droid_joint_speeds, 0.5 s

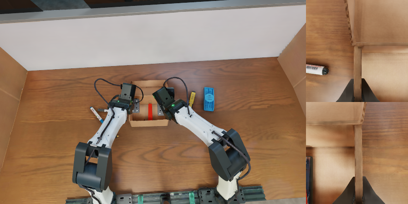R joints 32 114 84 -36 15 30, 423 -44 97, 47 -2 -88, -4 -100 0, 5. L joints -17 110 79 -33 -5 -12, 443 142 103, 45 -2 -89, -4 -100 1, 5. Camera 69 44 940, 42 -2 -91, -7 -100 -1

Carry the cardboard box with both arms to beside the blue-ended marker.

[0.00, 0.06, -0.08, 0.12, 0.00, -0.01, 1.00, 0.00, 0.06, -0.10, 0.14, 0.01, 0.00, 1.00]
